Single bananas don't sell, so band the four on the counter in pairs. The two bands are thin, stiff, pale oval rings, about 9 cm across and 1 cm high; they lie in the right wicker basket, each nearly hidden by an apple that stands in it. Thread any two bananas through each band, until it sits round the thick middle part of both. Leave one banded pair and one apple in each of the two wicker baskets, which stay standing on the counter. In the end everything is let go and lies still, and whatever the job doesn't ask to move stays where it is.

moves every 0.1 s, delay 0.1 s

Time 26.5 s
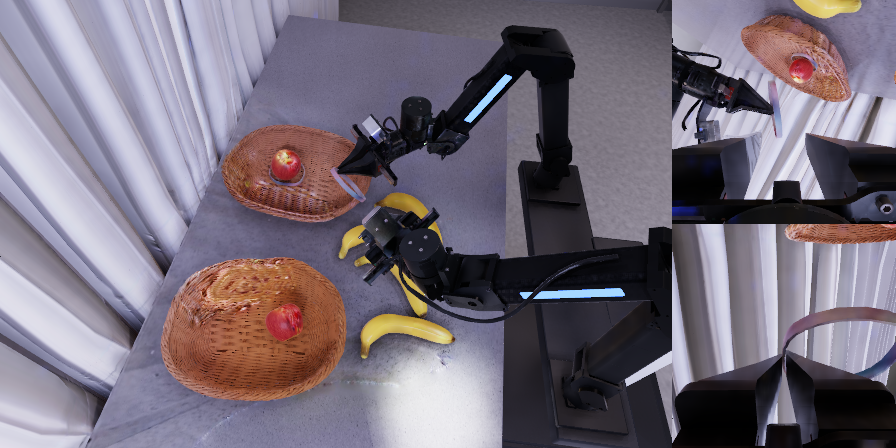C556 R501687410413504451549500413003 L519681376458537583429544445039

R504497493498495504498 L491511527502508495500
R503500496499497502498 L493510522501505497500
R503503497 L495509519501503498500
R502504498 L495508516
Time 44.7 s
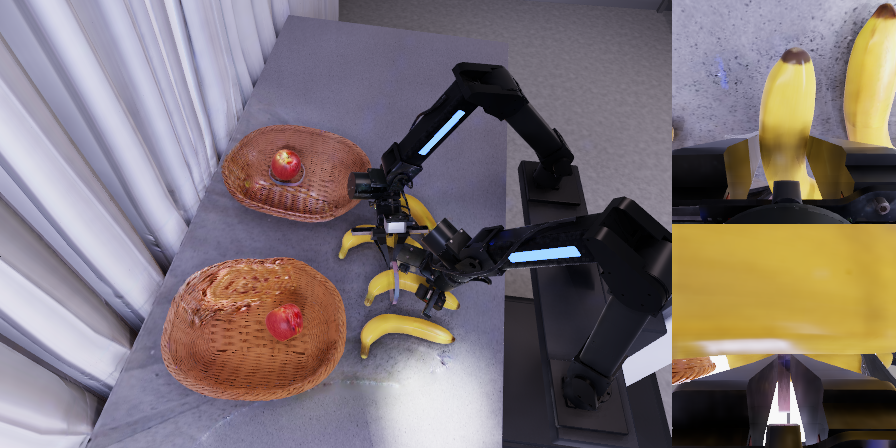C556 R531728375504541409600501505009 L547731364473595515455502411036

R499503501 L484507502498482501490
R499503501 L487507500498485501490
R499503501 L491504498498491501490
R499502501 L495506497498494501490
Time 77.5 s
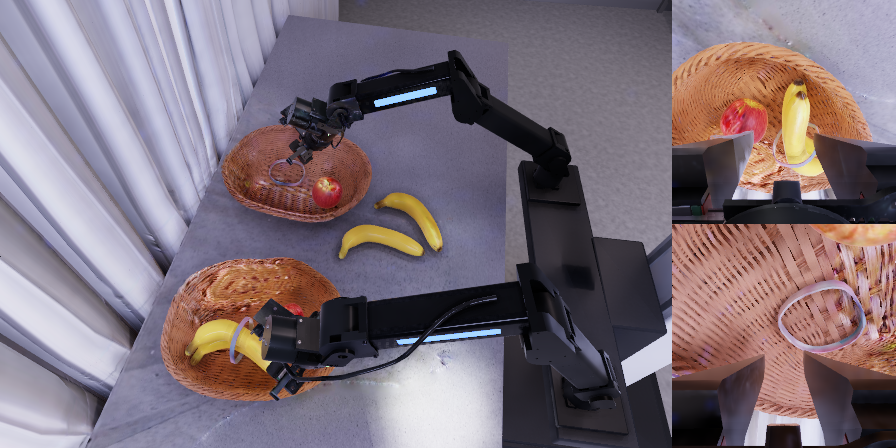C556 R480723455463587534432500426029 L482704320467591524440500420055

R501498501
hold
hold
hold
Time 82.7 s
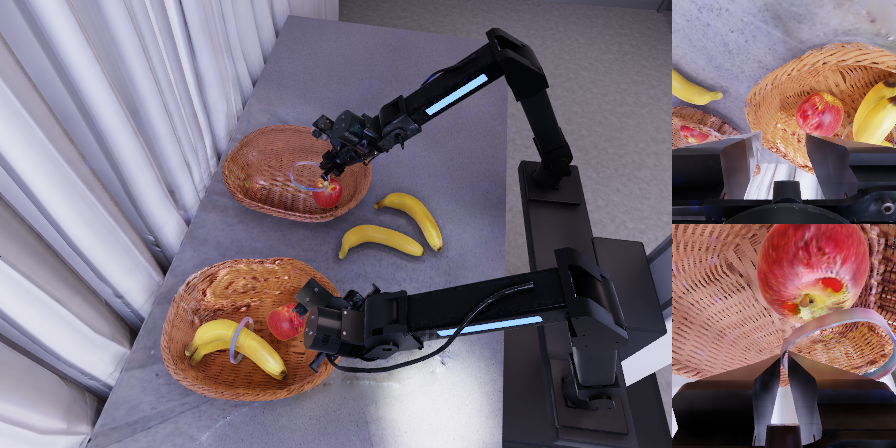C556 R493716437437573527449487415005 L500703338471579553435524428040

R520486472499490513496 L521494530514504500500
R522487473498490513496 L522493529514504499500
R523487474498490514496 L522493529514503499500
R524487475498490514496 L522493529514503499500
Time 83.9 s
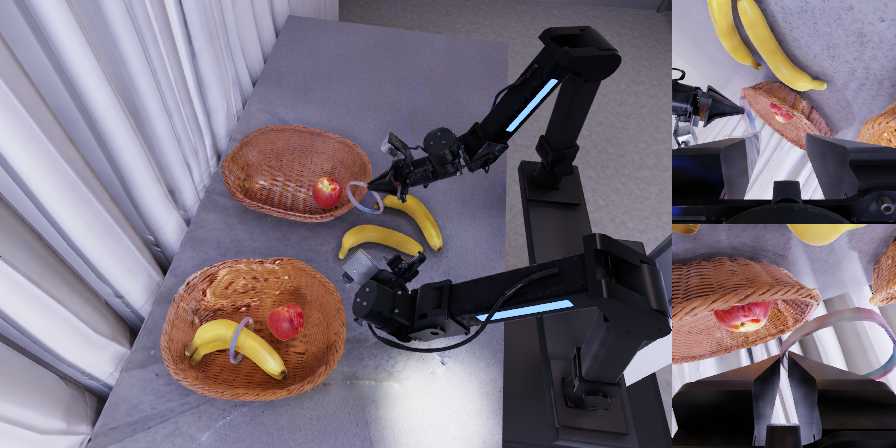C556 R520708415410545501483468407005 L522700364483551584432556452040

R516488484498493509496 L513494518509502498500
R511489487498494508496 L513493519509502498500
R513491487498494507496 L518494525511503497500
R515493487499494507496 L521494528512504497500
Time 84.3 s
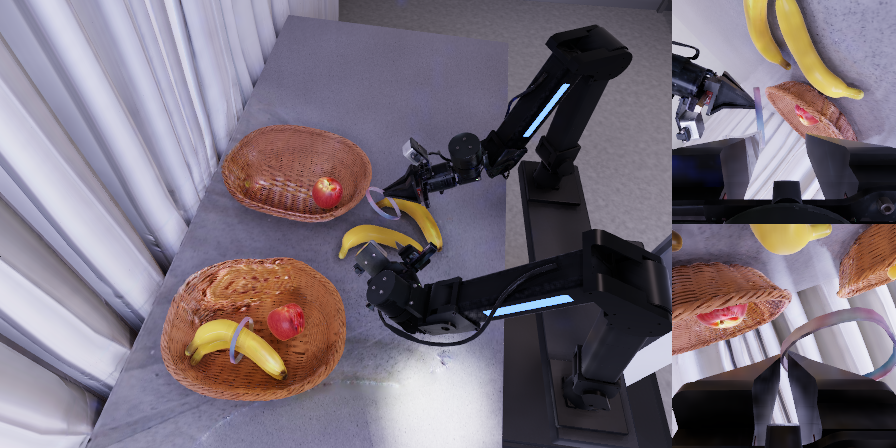C556 R528706410407536493493465407005 L529700372489541590434565462040

R508493491499496505496 L513496526509502498500
R502494496499498503496 L505499524506500499500
R500496498 L502500521504500500500
R500498498 L501501516
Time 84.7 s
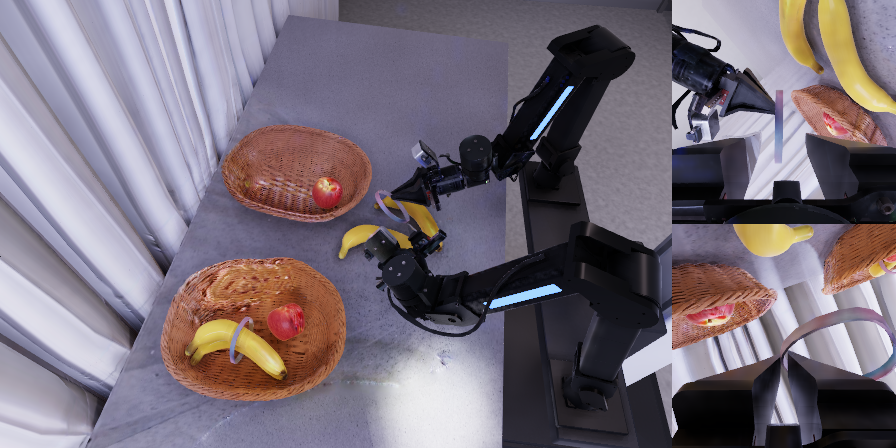C556 R531704407406531490498464407005 L535699382494531595435571472040

R500498498 L500501510
R500498497 L499501508
R501499498 L498502508
L498502509
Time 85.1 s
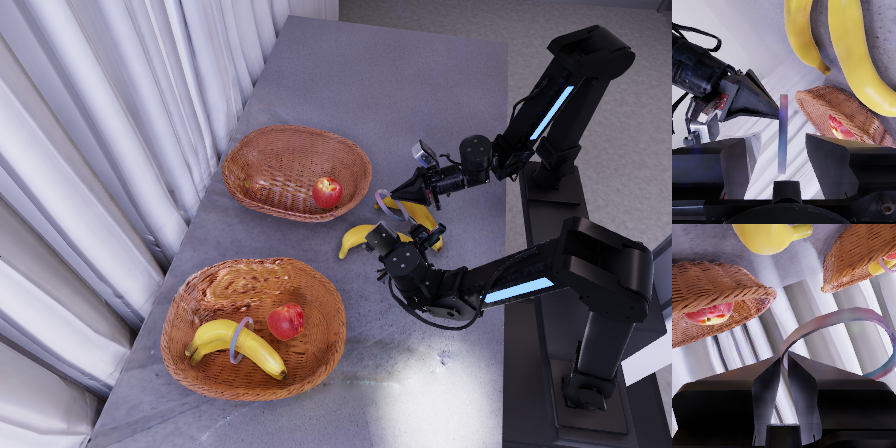C556 R531704407405531489498463407005 L535700386494530595435571473040

L497502508
L497502508
L498501508
L498500506
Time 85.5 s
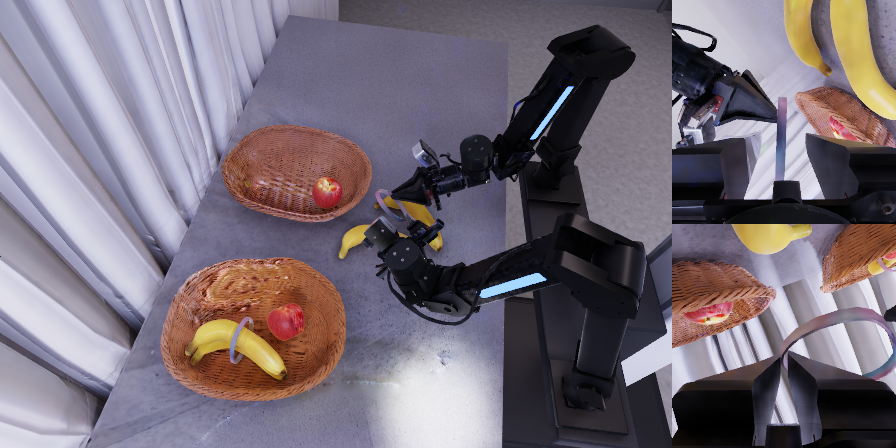C556 R531704407405531489499463407005 L535701389494531595435571473040

L498500503
L498500501
L499500500501499501460
L499500501501499501460
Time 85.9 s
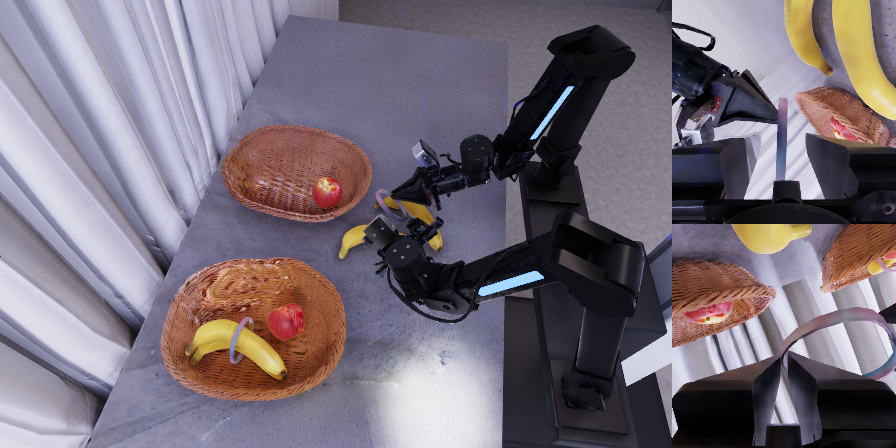C556 R531704407405530489499463407005 L535701390494530595435571473032

L499500501500499501475
L498500500500499500492
L498501500500499500492
L499500500500499500492
hold
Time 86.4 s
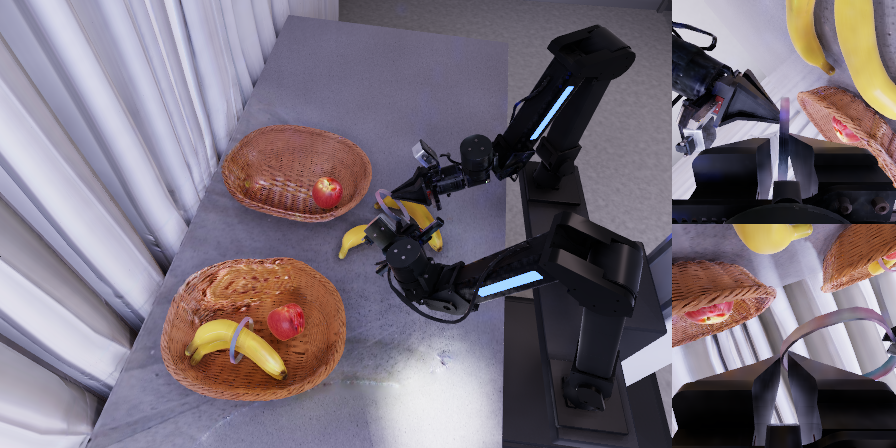C556 R531704407405531489499464407005 L535701390494529595435571474008

hold
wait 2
R500500499500500500526
R500500499500500500526
R500500500500500500518
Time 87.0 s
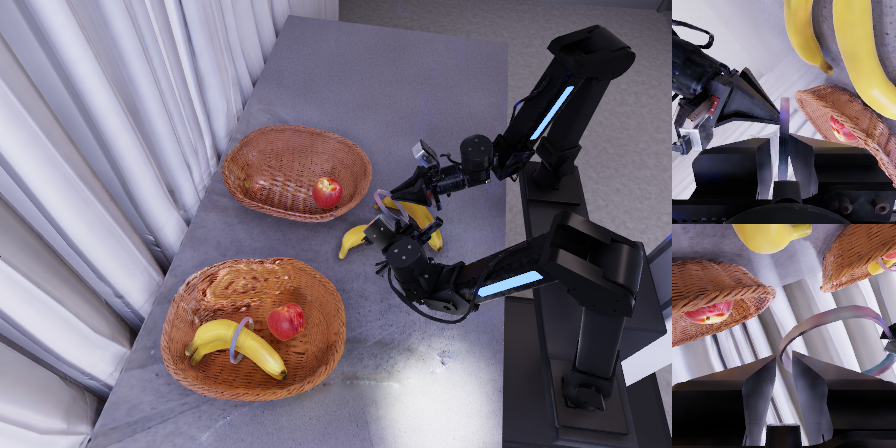C556 R531704407405530489499463407019 L534701390492530595436571472008

L503499500
L503499500
L502499500
hold
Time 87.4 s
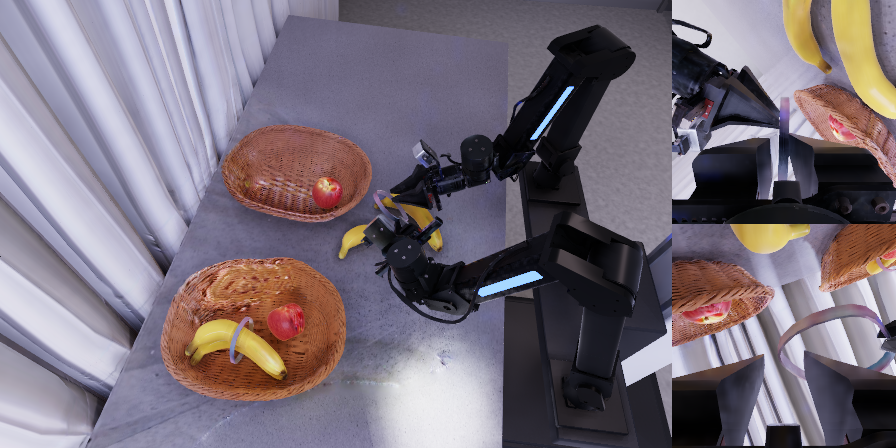C556 R531704407405530489499463407029 L534701390492530595436571472008

R509498501
R519495502
R523500500501501494500 L498502496498499503492
R521507498501502488500 L496504491497497506492
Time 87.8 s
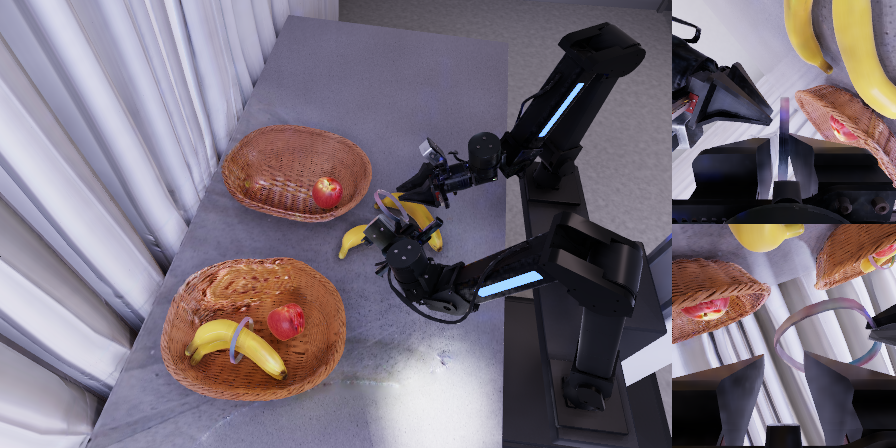C556 R535701407405530487500463407029 L534701390493530595435571473008

R509520494502503482500 L493508482494495510492
R497527492502504480500 L490510477493493514492
R494529491502505479500 L488511474492492516492
R495527492503505479500 L488511474492491517492
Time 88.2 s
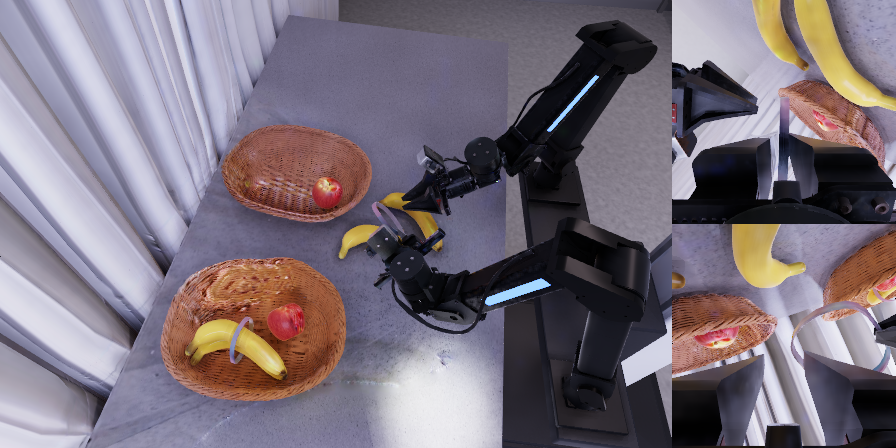C556 R537707403413548490491464407029 L532704383483535592429561464008

R498525494504506480500 L487509475492491518492
R501523496504506480500 L486509475492492518492
R505520498505507480500 L486510477491492517492
R508517498507507480500 L486511479491492517492
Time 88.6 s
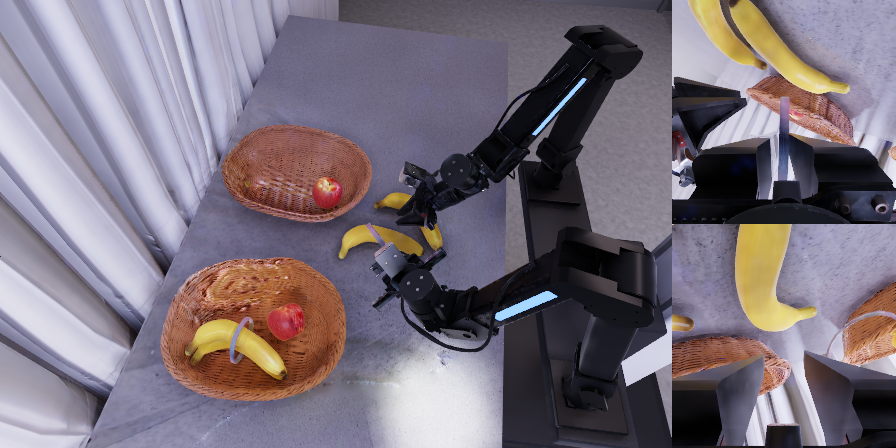C556 R535715399428569496478471407029 L529709373466539586423541451008

R510516500508508481540 L485514483490492516492
R511514502508508482540 L485515486490492515492
R509510504506506488528 L489510491493494511492
R507508504505505490509 L491508496494495509492
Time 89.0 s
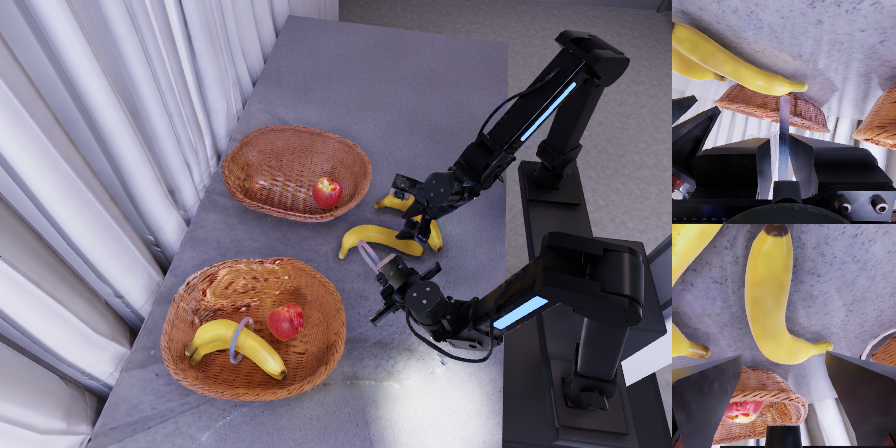C556 R537720396445583505466483407066 L524715367452542577422520440008

R505506504505504491500 L492508498495496507492
R505505503505504492500 L493509498495496506492
R506505503505503493500 L494507498496496506492
R505505503504503494500 L496505498497497505492
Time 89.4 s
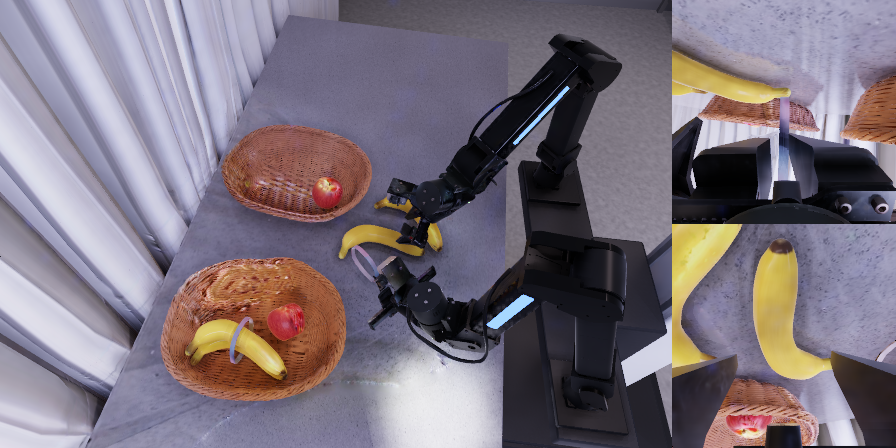C556 R539721396454588510461491408071 L522719366445542572424510436008

R504504504504503495500 L496505499497497504492
R504504503504503495500 L495506500497497504492
R504504502504502494500 L495506500496497504492
R503503503504502495500 L496504499497497503492
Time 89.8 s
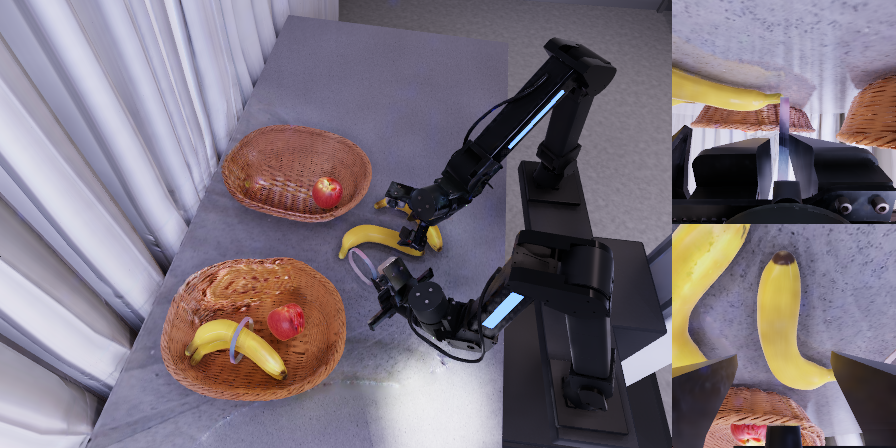C556 R539723396460591514459495409071 L520721366441543569425503434008

R503502504503501497500 L498501500
R503502504
R502501503
R502501503
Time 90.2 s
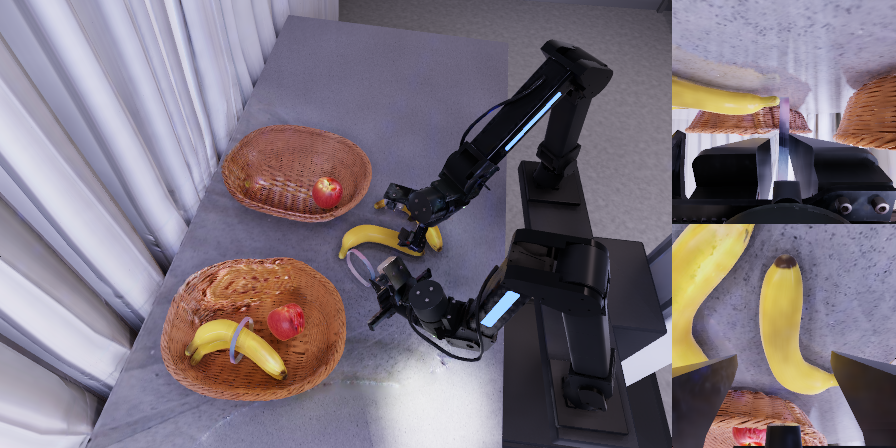C556 R540723396462591515458498409071 L520722366440543567426500433008

R502501503
R501501503
R500501502
hold
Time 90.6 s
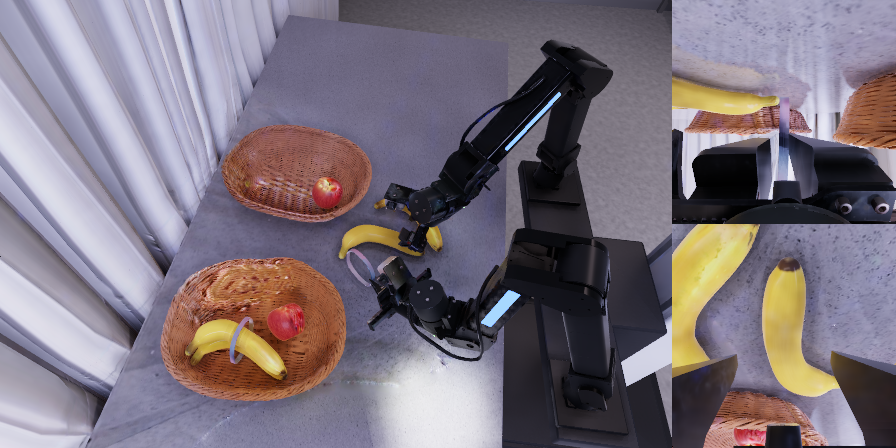C556 R540723396463592516458499409071 L520722366439543567426500433008

hold
hold
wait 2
R498508501
R495516502
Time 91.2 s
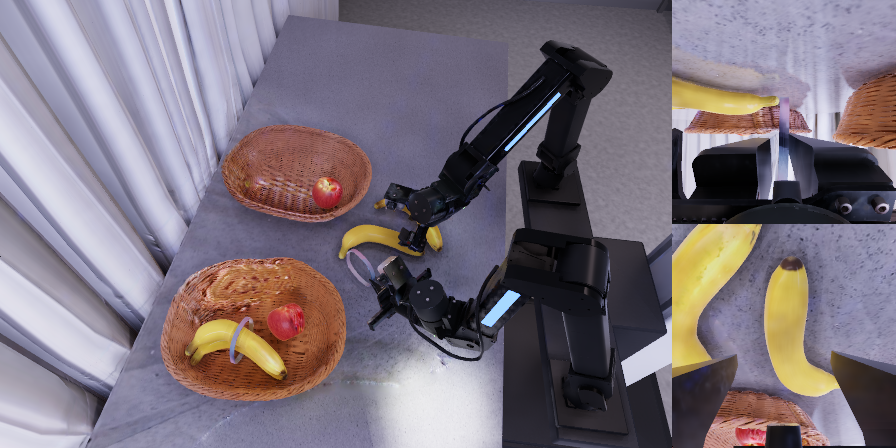C556 R540724396463591517457500409071 L520722366439543567426500433008

R492526504
R490532505
R491529503
R492523501
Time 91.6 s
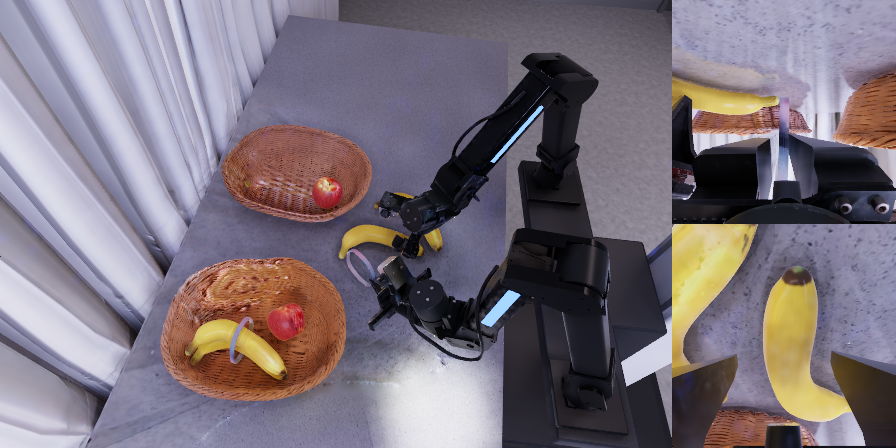C556 R538734398464591518457501410071 L520722366439543567426500433008

R495512500
R498505499
R500501498499500500460
R500501499499500500460
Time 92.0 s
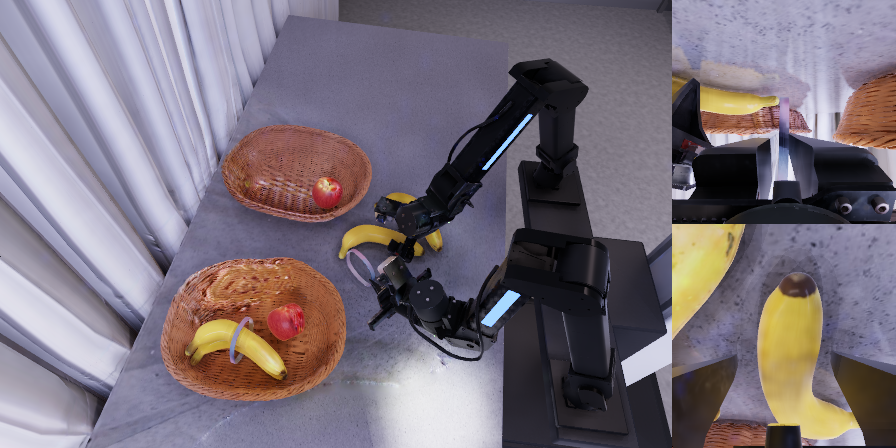C556 R536738399463591518457500410064 L520722366439543567426500433008

R501501499500500500460
R500501499500499500461
R500501500500500500463
R500501500499500500463
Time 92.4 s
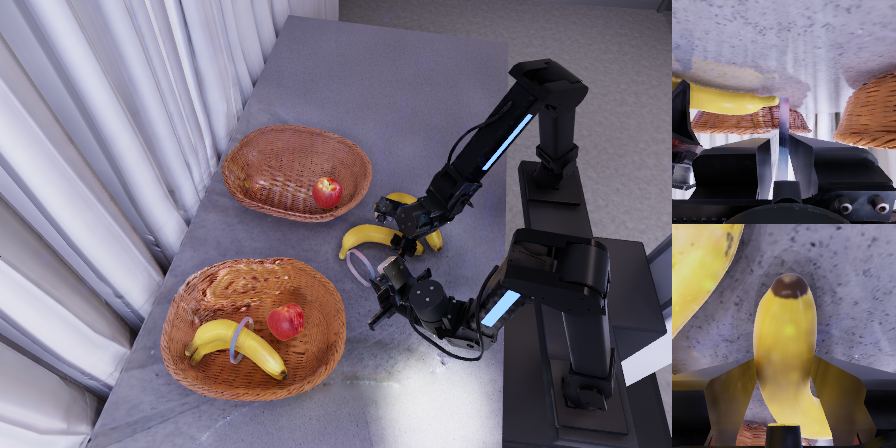C556 R536738399463591518457500410038 L520722366439543567426500433008

R500500500500500500463
R501493499
R501485499
R501472500
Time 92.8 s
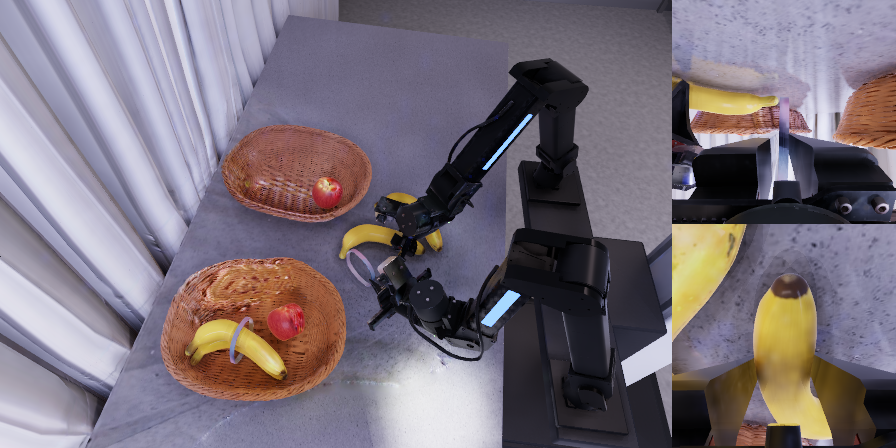C556 R536738399463591518457500410037 L520722366439543567426500433008

R499462499
R500467500
R501475501
R502487501
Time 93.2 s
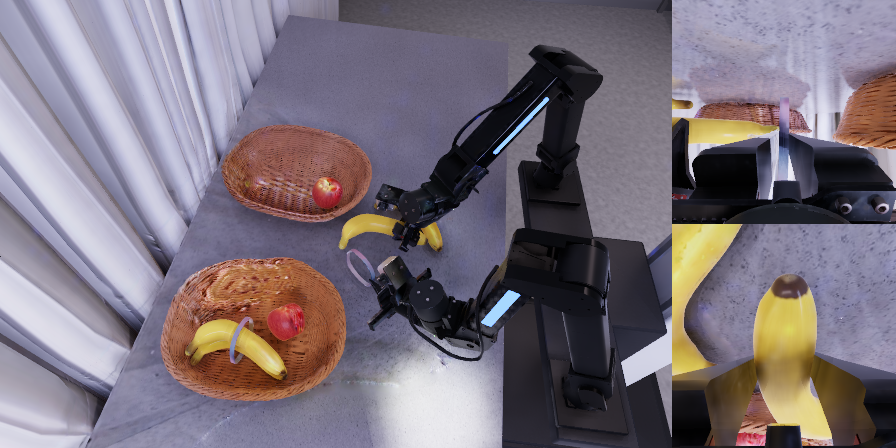C556 R536726398462591518457500410037 L520722366439543567426500433008

R501493501
R500497500
R499497500
R499497500
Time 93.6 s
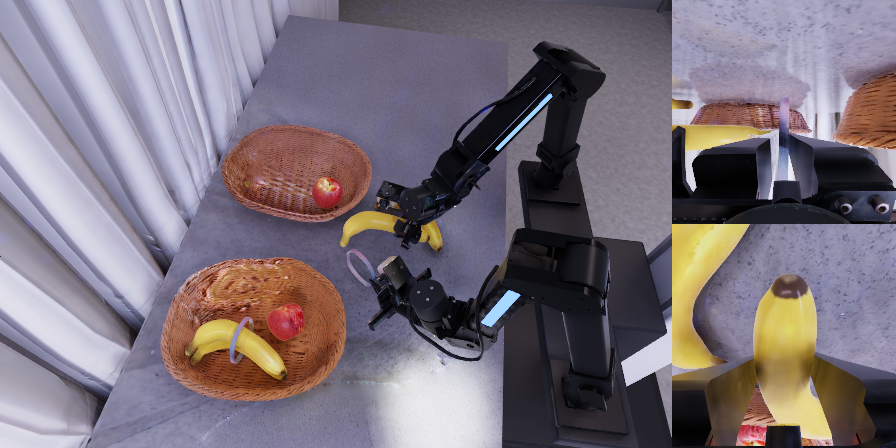C556 R537724399463591518457501410037 L520722366439543567426500433008

R499497500
R499497500
R499498500
hold
hold
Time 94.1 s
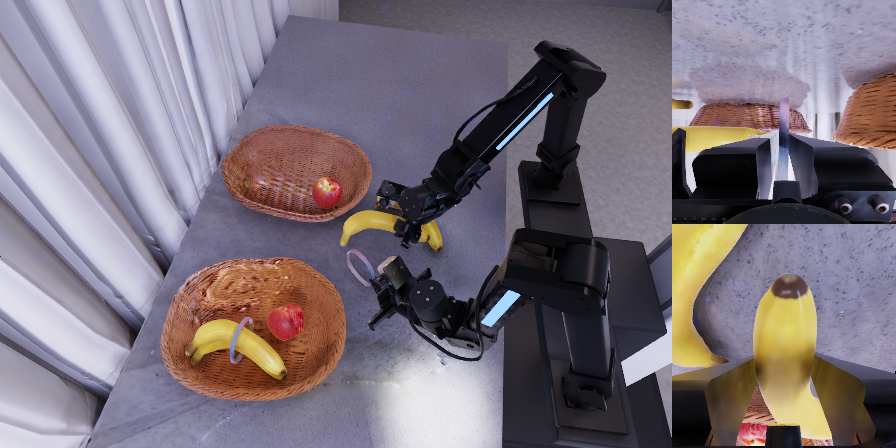C556 R537723399463591518457500410037 L520722366439543567426500433008

hold
R511502500 L498500490
R522504501 L497500481
R528506500 L496500471
R527507499 L497500467
R522505499 L498500470
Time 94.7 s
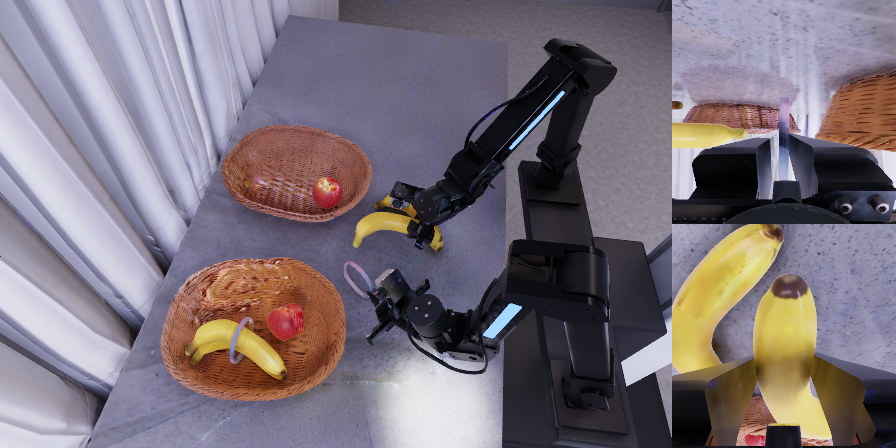C556 R545725398464592517457500410037 L518722357438543566428501431008

R508503497 L502501500
R496500495 L506501527
R494500497 L505500527
R493502498501497501490 L503501525
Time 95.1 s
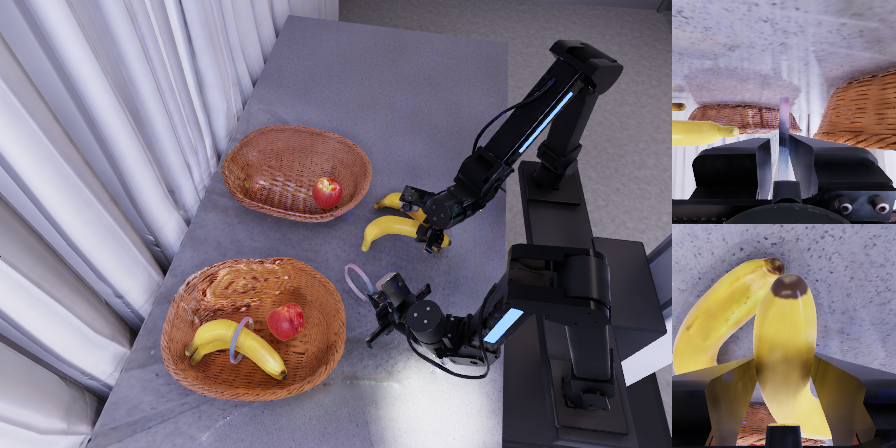C556 R548726396463591517457499410037 L519722359440542567425500433008

R492503497501494500490 L502503529
R490503496501493500490 L504503532
R489505498501489500490 L503507531
R490508500501485500490 L502511531
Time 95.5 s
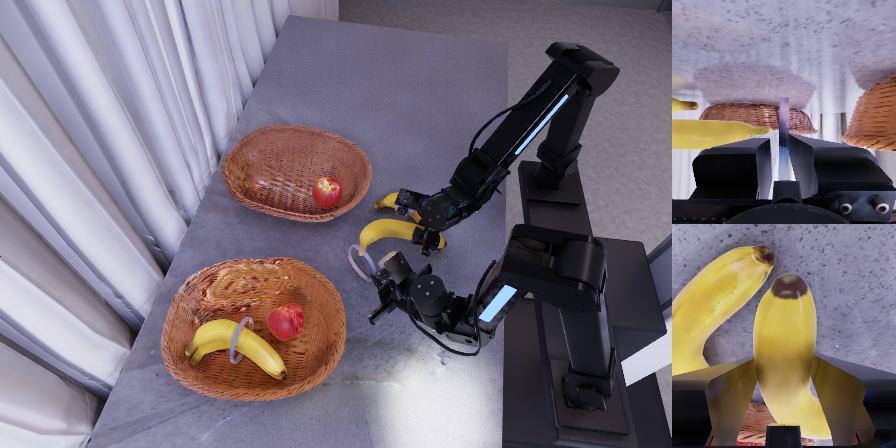C556 R545726395462591515463500407037 L520723370440543568425500434008

R493507500500487500490 L502510522
R493506500500485500490 L500512509
R491506499500482500490 L498517502
R488504499500479500490 L500513501
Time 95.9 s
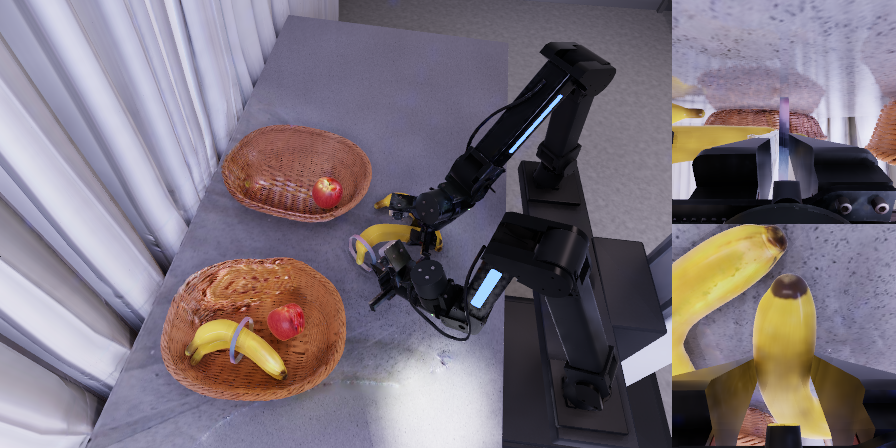C556 R542728396460591509479500402037 L521728378439543567426500433008

R487503498500478500490 L500503501
R487503497501478500490 L500503500
R486503496501478501490 L500503499
R484502494500478501490 L501503499
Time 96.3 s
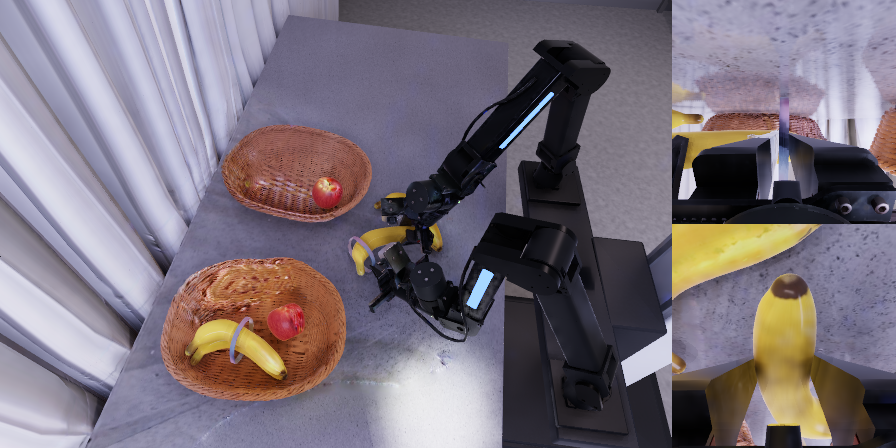C556 R538729396459591500503501400037 L521729378439542567426500433008

R483502494499478501490 L501503499
R483503493499478501490 L501503499
R483503493500478501490 L501502499
R483504492500478501490 L501502499
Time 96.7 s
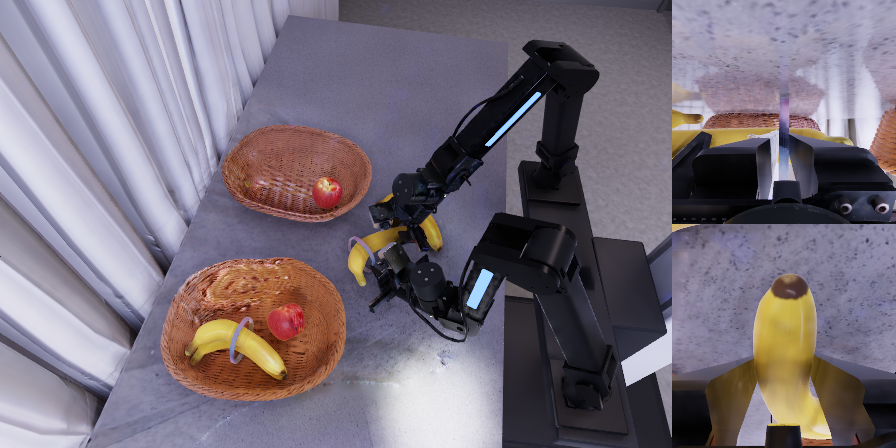C556 R532730395460591490528501404037 L521729378439542567426500433008

R483505492499478500490 L501502499
R485507491499478500490 L500502499
R488507491499481500490 L500502499
R492506492499484500490 L501502500
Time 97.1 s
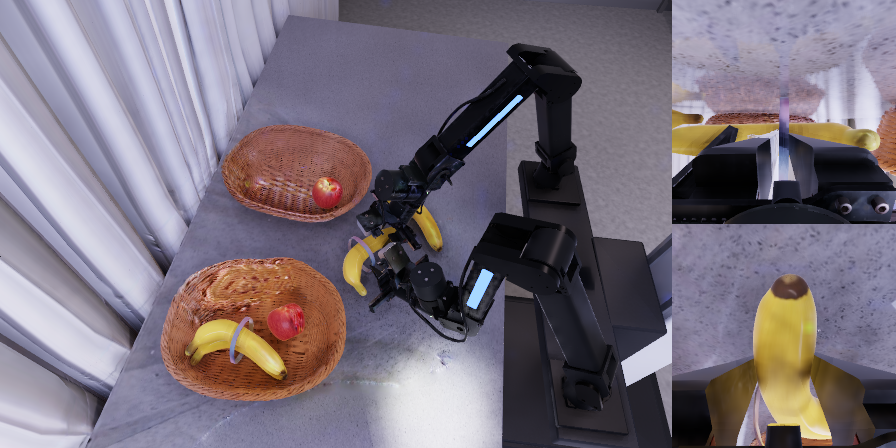C556 R525731393463591481550503414037 L521729378439542567426500433008

R495507494499489499490 L501502500
R498509495499493499490
R500510496499496499490
R499509496498496500490
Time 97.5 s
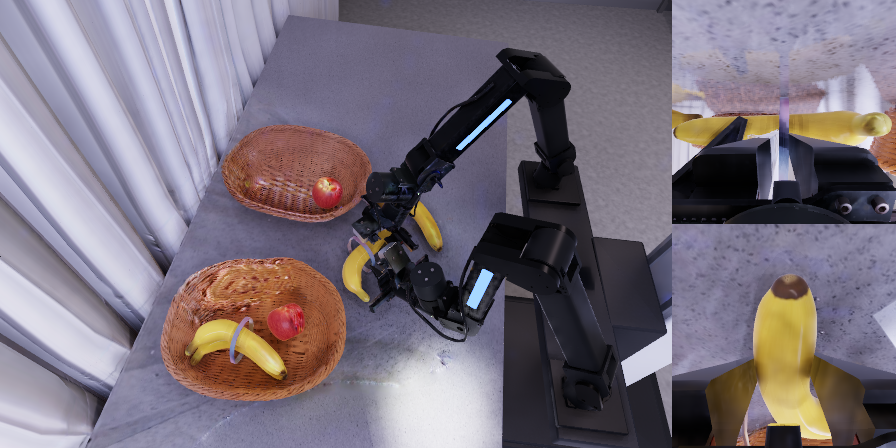C556 R523734392466592478559503419037 L521729378439542567426500433008

R497508495498496501490
R497507495498496501490
R498504496498497500490
R499502496497498500490
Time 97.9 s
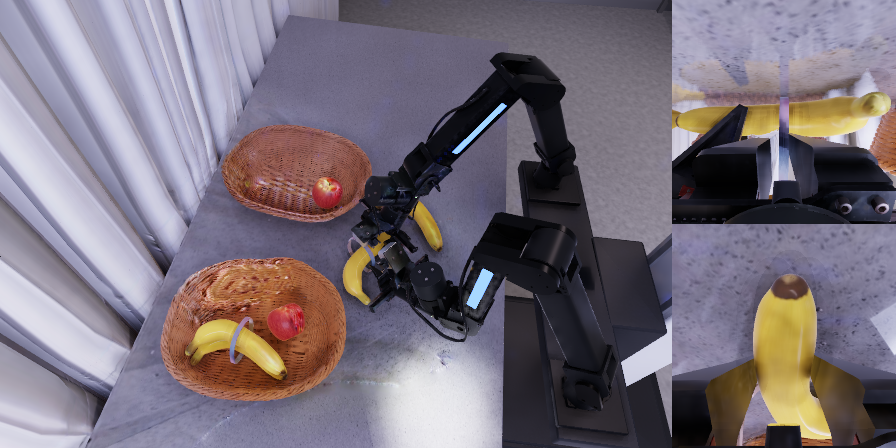C556 R522737392467592478561503421037 L521729378439542567426500433008

R500502496498498500516
R501502496498498500516
R501502496498498500513
R501502497
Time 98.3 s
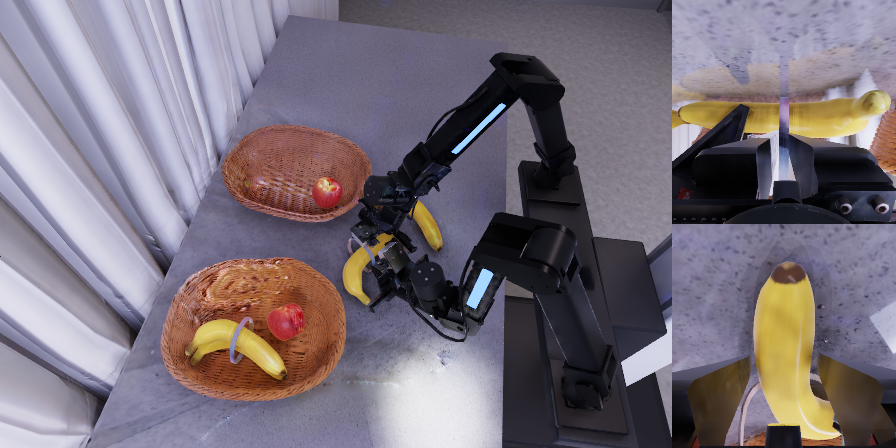C556 R522736392466591477561503421050 L521729378439542567426500433008

R501502498
R501502499
hold
hold
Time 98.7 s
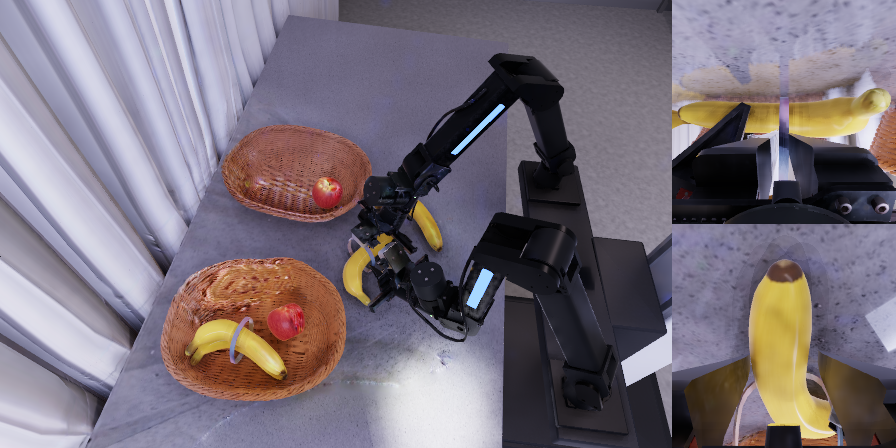C556 R522737391467591475563502422051 L521729378439542567426500433008

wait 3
R503489502
R506478505
R511468508500506500500
R515464510500511500500
R516477509500517499500
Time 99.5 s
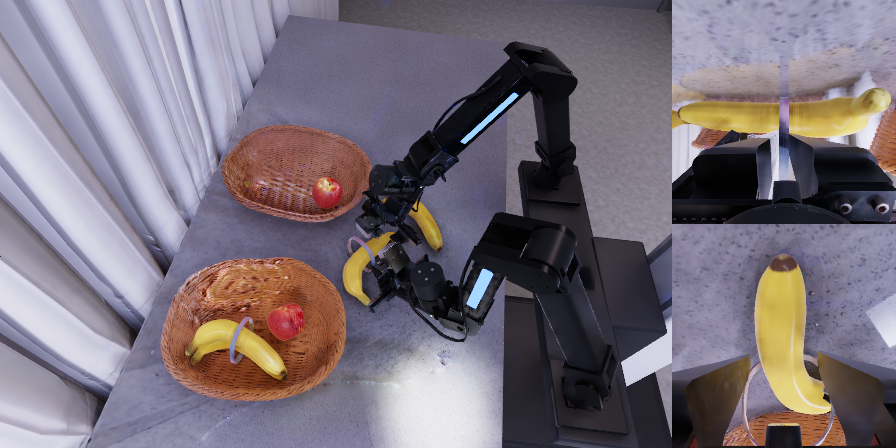C556 R524730392466591475561501421051 L521729378439542567426500433008

R514489507500521499500
R513497506500523498521
R510496507500524500521
R509495508501525501511
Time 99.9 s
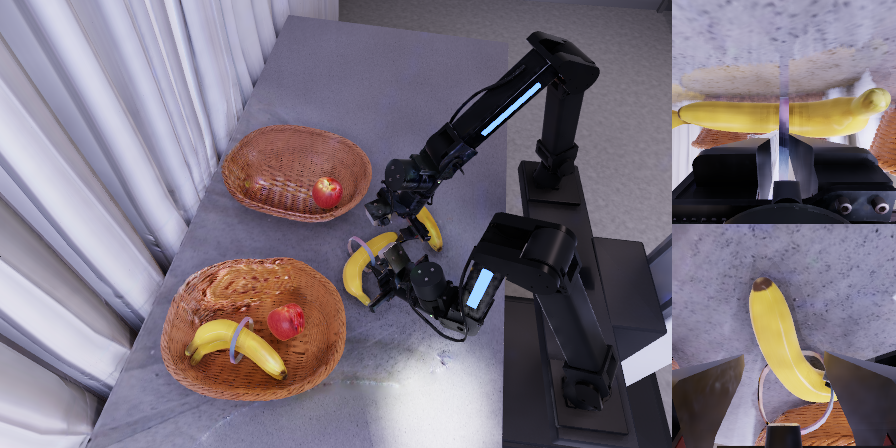C556 R530724395462591483540500408066 L521729378439542567426500433008

R510496508501525501500
R510497508500524501500
R511498509500524500500
R512498509500524500500
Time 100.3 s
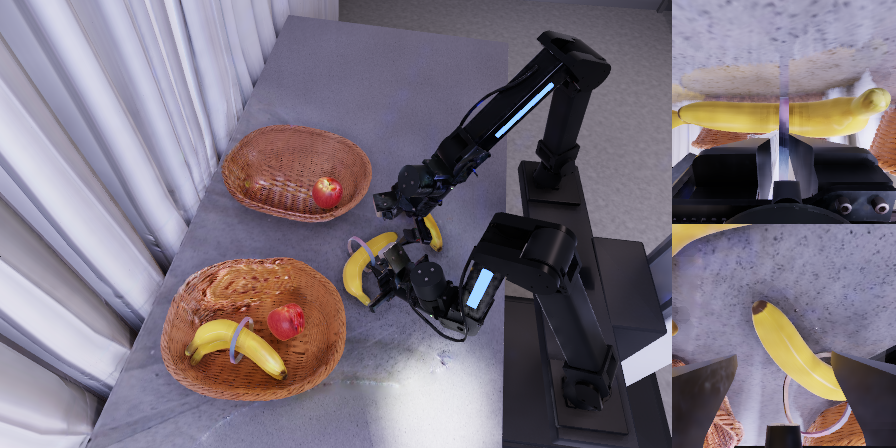C556 R535724397459591494512499401071 L521729378439542567426500433008

R512498509501525501500
R512498509501525501500
R512497510501525501500
R513497510501524500500
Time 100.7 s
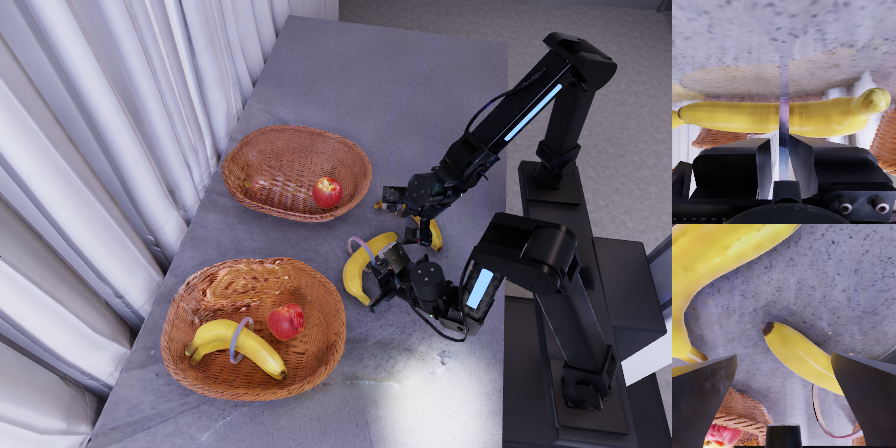C556 R539724398460592505484498401071 L521729378439542567426500433008

R513497510502524500500
R513497511502525501500
R512497511502525502500
R512497511502524501500
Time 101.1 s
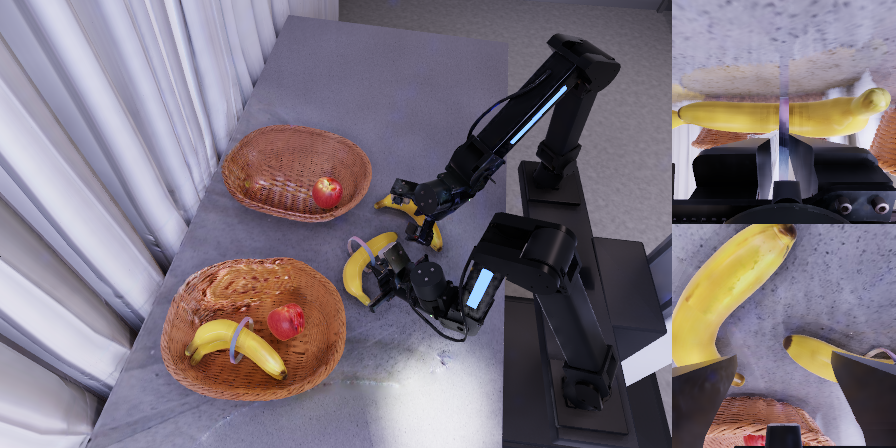C556 R545724400464592515457498410071 L521729378439542567426500433008

R512497510502524501500
R513497511503524501500
R514497511503524501500
R513497511503524501500
